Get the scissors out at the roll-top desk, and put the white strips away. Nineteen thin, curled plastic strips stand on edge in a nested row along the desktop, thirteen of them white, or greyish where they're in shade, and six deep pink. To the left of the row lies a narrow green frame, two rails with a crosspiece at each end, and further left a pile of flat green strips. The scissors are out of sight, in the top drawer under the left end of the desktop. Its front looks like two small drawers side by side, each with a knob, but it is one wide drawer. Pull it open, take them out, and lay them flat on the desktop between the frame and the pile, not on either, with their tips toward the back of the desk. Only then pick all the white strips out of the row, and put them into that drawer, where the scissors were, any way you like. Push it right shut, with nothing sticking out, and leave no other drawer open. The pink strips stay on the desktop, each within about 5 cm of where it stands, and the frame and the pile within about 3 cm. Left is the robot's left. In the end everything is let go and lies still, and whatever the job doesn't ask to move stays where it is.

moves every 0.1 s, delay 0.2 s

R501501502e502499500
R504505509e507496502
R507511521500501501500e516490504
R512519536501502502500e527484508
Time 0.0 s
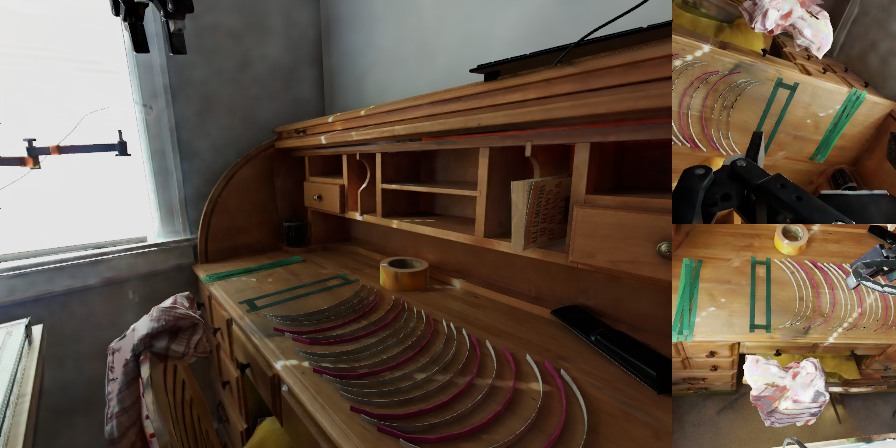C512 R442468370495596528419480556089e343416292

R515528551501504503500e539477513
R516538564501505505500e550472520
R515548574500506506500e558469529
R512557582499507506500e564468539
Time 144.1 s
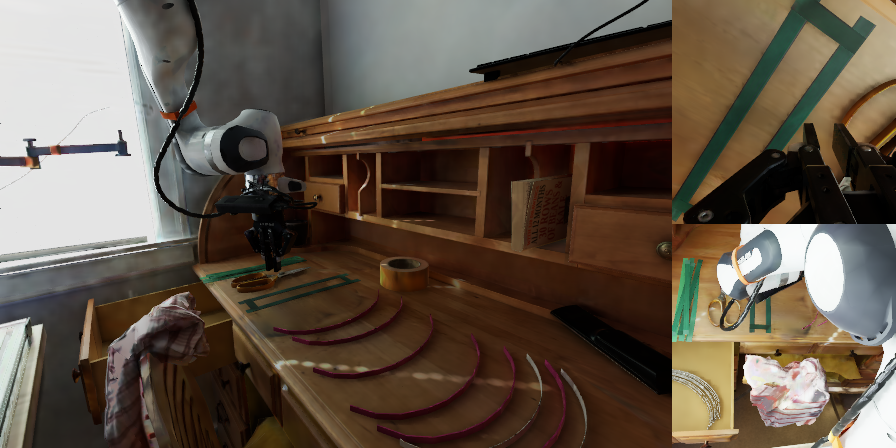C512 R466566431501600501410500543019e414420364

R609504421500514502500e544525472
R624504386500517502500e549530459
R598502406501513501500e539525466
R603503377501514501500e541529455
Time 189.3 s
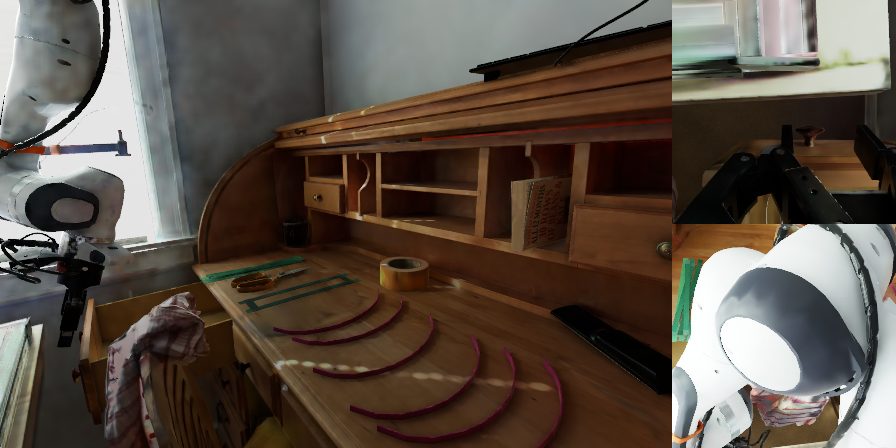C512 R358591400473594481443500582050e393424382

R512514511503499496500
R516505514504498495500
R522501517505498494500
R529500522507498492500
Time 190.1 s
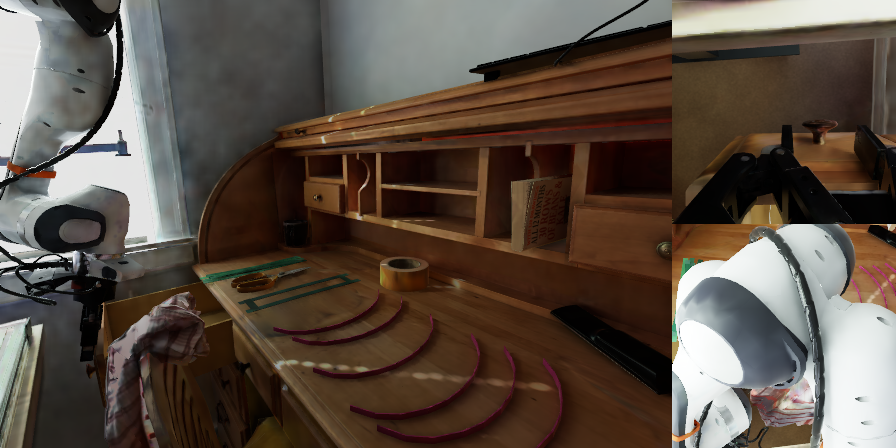C512 R366599405481597486444501583050e390430390

R547500535510499487500
R546503535510499486500
R546509535511499486500
R545515534511500485500
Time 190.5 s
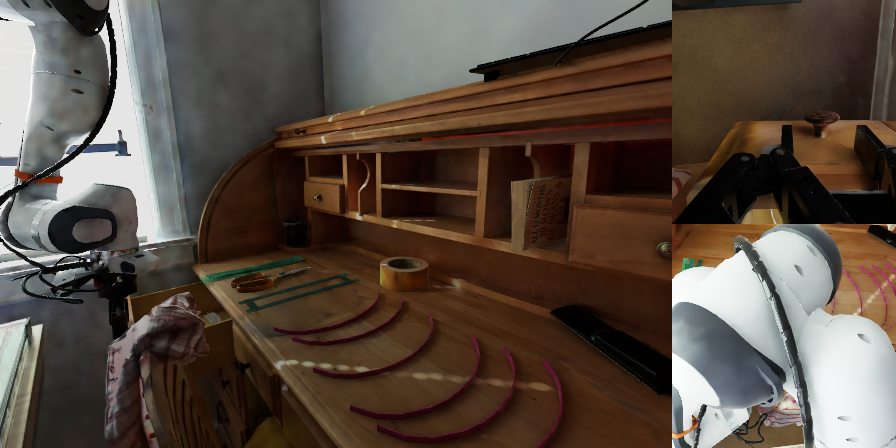C512 R378600413494600495443501582050e385431392

R543520533511500485500
R543525533510500485500
R543527533510500485500
R543528533510500485500
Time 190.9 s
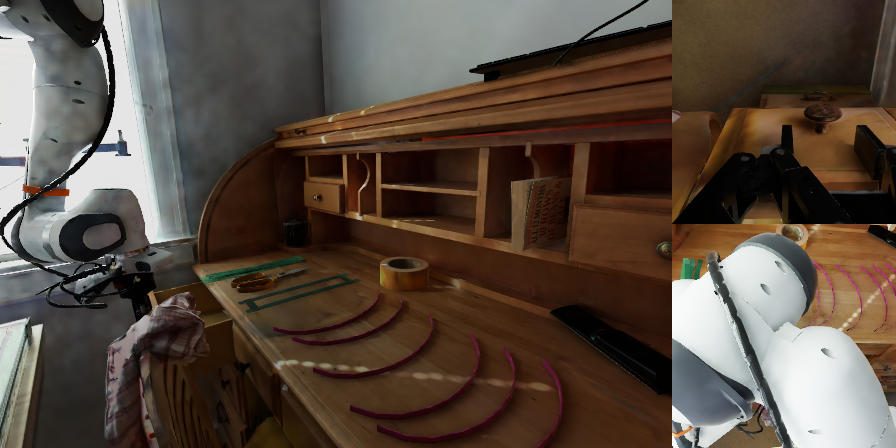C512 R390602422507600505443500582050e379436396

R545527534511500485500
R545526534511500485500
R544525533510500485500
R542521532509500488500
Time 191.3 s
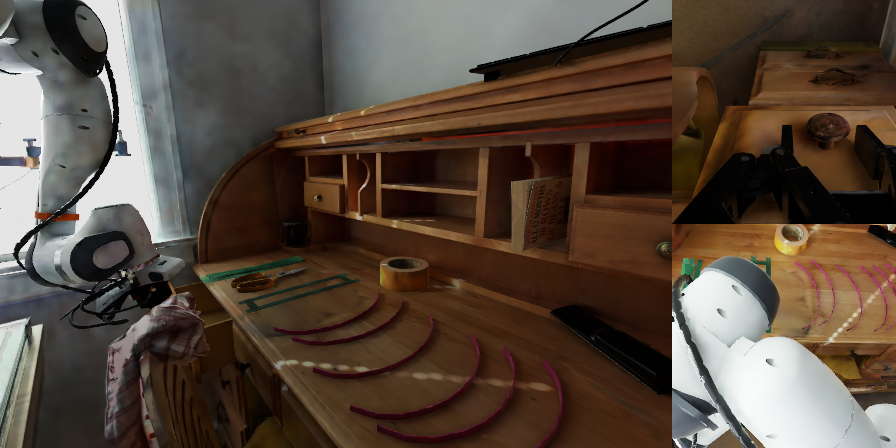C512 R401609429521597514443500582050e374447402

R538516530507500490500
R529511524505500493500
R524505520504500496500
R520502517502500497500
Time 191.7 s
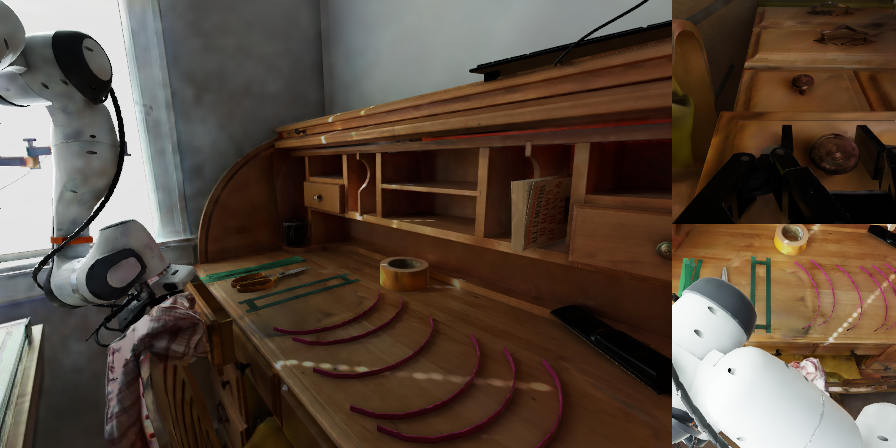C512 R411614436531593521443501582050e371458407

R518500515e503505502
R518500515
R518500514
R516500513
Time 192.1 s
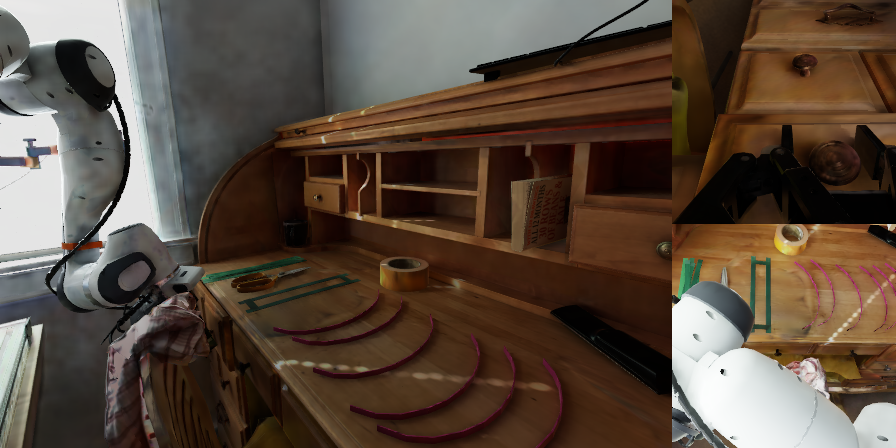C512 R416615440533592522443500582050e371461408

R514500512
R513500511
R513500511
R514500511
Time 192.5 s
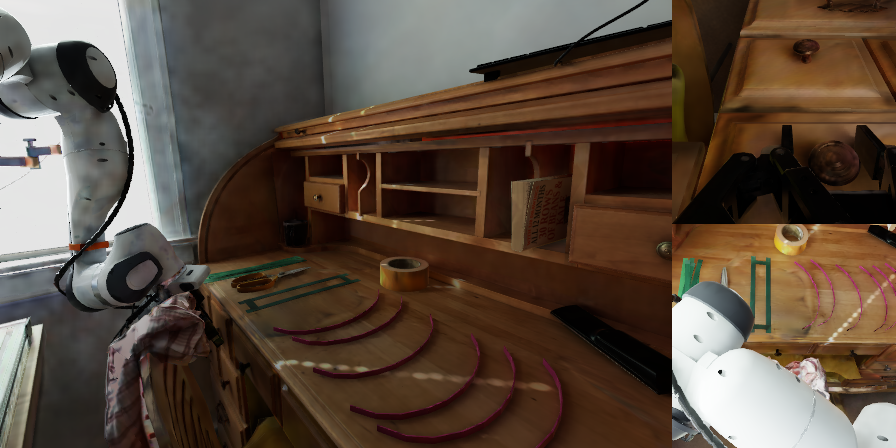C512 R419615442535591523443501582050e372462408

R514500511
R515499511
R515499511
R515498511
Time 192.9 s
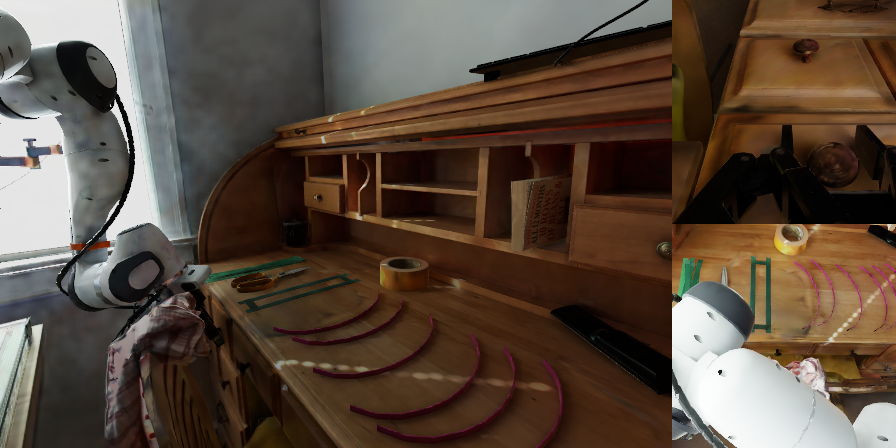C512 R419616442534591522443501582050e372462408

R515498511
R515498511
R515498511
R515498511
R515498511
R500483501501500501539
R486469492501500501539
R476450484501500501537
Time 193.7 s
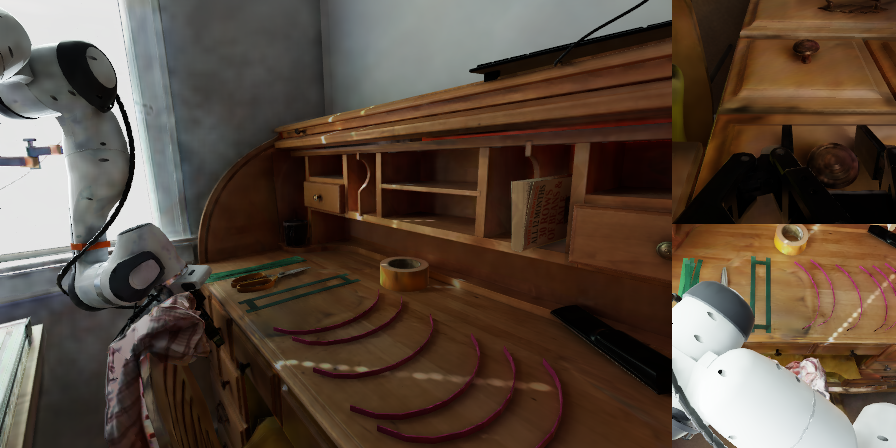C512 R419616442534591522443501582052e371462408

R467434476500500501527
R460424470499500501519
R467438473499500502510
R467438470498500503500
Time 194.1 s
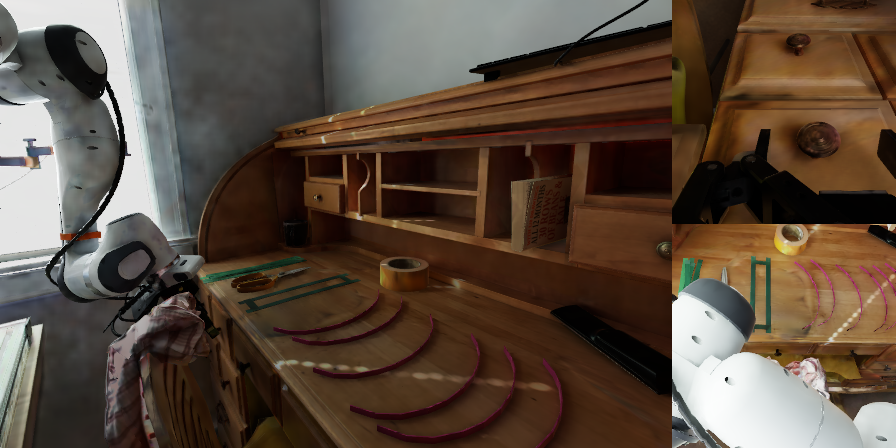C512 R415607442535590525443500582084e368455405

R478457473497501503500
R488471477496501503500
R492483482496500503500
R496491485496500502500
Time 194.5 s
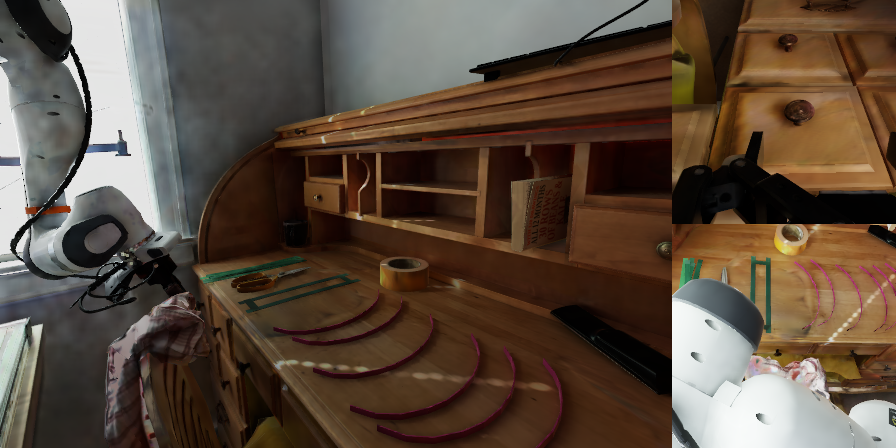C512 R407592438535590526443498582089e361441398

R497494487496500502500
R497495489497500502500
R496494492498500502500
R496494495
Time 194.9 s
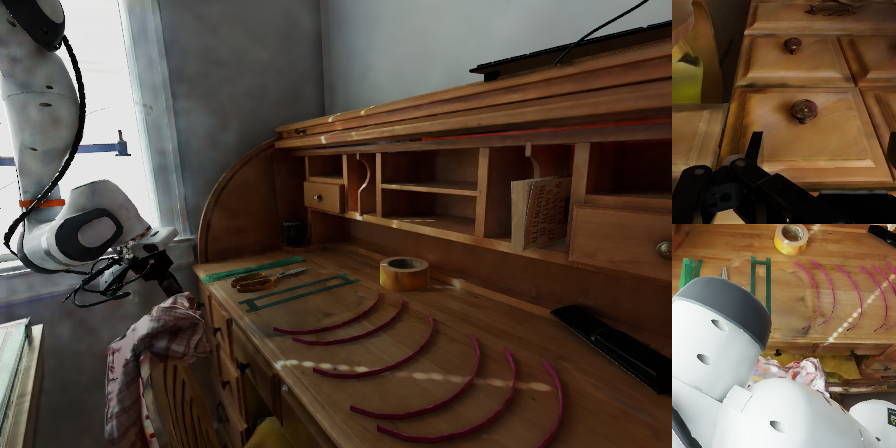C512 R407590435535590525443500582089e361437395

R497496497
R498498499
hold
R500502501
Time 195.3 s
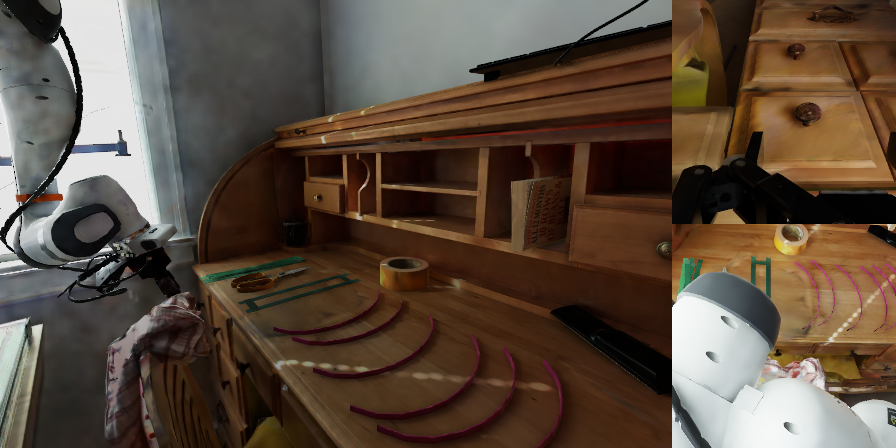C512 R406588433533591523443500582089e361435394

R500503501
R500503501
R500503501
R500503501
R500503501
R501503501
R501503501
R502502501
R502502501
R502502502
R502501502
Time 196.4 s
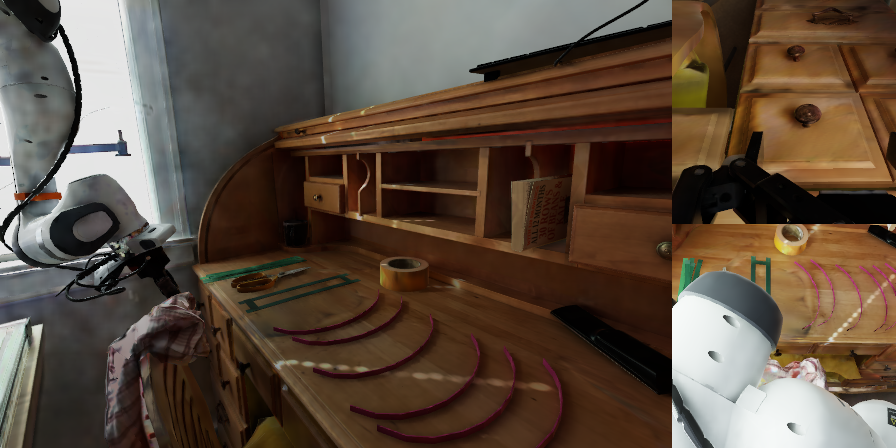C512 R405588433533591523443500582089e361434393

R501501503
R501500503
R501500502
hold
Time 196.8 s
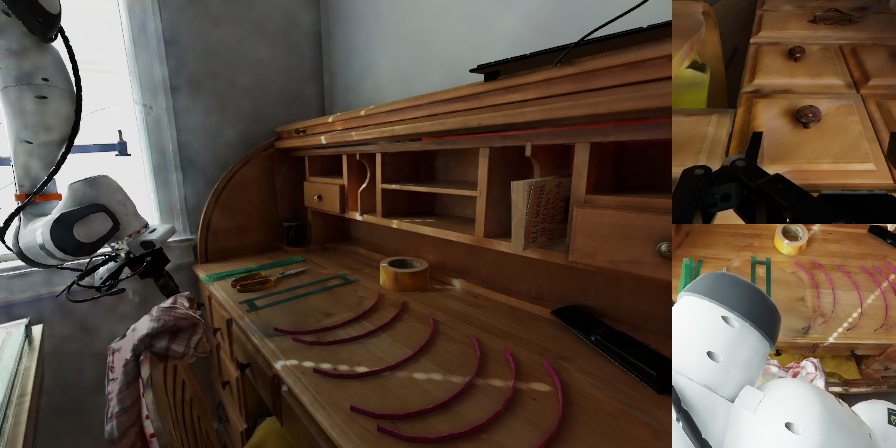C512 R405589433533591523443500582089e361435394

hold
hold
hold
hold
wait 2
